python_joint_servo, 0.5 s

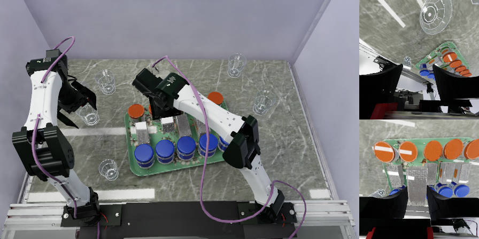R joints 53 128 133 -76 22 40, 317 48 170, 48 2 -88, 16 -98 7, 46. L joints 10 98 96 -82 1 -42, 304 338 183, 9 1 -100, 79 -61 7, 86. Camera -180 23 962, 51 -2 -86, -2 -100 2
right.servo_j([0.921, 2.237, 2.329, -1.330, 0.385, 0.691])
right.gripper.move(0.046)
left.servo_j([0.179, 1.719, 1.677, -1.432, 0.016, -0.730])
left.gripper.move(0.086)

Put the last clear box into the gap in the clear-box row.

right.servo_j([0.927, 2.224, 2.331, -1.286, 0.354, 0.678])
right.gripper.move(0.000)
